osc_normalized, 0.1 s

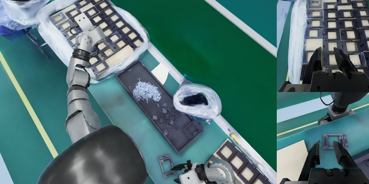R 138 -180 39, -67 25 -69, 35 94 -1, 34. L 202 535 99, -2 70 -71, 100 2 -1, 32. Camera 107 16 663, 19 25 -95, 80 -61 0

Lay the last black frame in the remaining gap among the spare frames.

[-0.010, 0.001, -0.030, 0.001, -0.002, 0.005, 0.13, 0.000, 0.000, 0.000, 0.000, 0.000, 0.000, 0.22]
